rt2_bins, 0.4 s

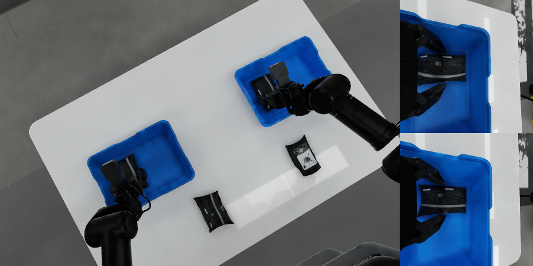R 525 -278 13, 40 -1 -92, -2 -100 0, 86. L 504 327 20, 41 -1 -91, -3 -100 0, 87. Camera 365 109 1167, 13 -7 -99, -48 -87 0

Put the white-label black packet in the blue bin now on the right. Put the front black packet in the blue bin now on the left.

0 127 128 160 129 128 129 31 126 126 164 128 128 128 28
